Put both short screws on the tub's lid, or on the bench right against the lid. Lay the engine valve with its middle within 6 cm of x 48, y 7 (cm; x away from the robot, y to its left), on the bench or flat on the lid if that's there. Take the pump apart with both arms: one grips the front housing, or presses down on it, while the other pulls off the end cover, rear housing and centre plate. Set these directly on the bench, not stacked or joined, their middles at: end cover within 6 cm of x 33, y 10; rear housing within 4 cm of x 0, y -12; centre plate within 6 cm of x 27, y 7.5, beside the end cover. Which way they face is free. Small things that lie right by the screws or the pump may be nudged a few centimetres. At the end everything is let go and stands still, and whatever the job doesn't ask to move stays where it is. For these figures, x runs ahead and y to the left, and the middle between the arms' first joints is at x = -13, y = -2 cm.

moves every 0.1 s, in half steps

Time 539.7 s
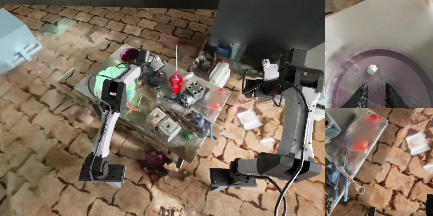C558 R597646360504587549600497497094 L494712443551574545553514416020

L515420363491532530500
L527440351490538534500
L540474334484542537505
L538498330478542541505
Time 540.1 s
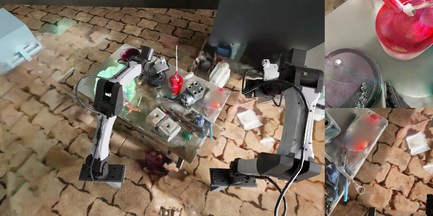C558 R597646360504587549600497497094 L499700423549581533534518408023

L534510333476542541506
L530512335478542539500
L530516345478540535500
L531518355478540533500
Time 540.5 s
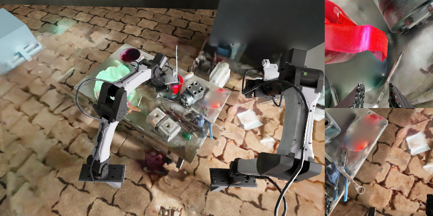C558 R597646360504587549600497497094 L509702400542590515510512401027

L534526385481536529500
L531534407483532525500
L527536435485526521500
L522552451485520521500
